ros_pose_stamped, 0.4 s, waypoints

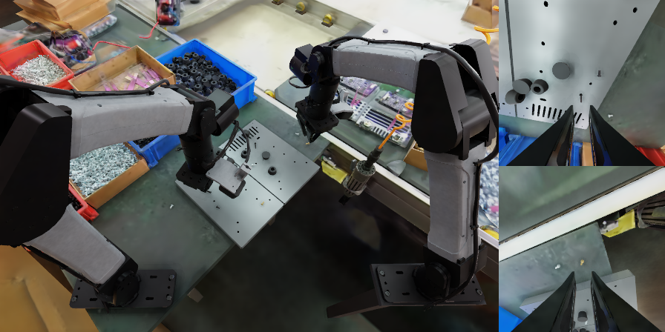R 374 -113 43, -1 0 -100, -91 -42 1, 24. L 219 155 57, -2 1 -100, -90 44 2, 24. Camera -91 62 614, 54 -1 -84, -2 -100 0
right_pose: {position: {x: 0.3741, y: -0.1131, z: 0.0426}, orientation: {x: 0.842, y: -0.539, z: -0.005, w: 0.004}}
right_gripper: {position: 0.0236}
left_pose: {position: {x: 0.2186, y: 0.1555, z: 0.0566}, orientation: {x: 0.531, y: -0.847, z: -0.009, w: 0.004}}
left_gripper: {position: 0.0236}

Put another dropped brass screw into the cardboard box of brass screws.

right_pose: {position: {x: 0.3738, y: -0.1132, z: 0.0148}, orientation: {x: 0.842, y: -0.539, z: -0.005, w: 0.002}}
right_gripper: {position: 0.0244}
left_pose: {position: {x: 0.2183, y: 0.1553, z: 0.0306}, orientation: {x: 0.534, y: -0.845, z: -0.004, w: 0.001}}
left_gripper: {position: 0.0241}
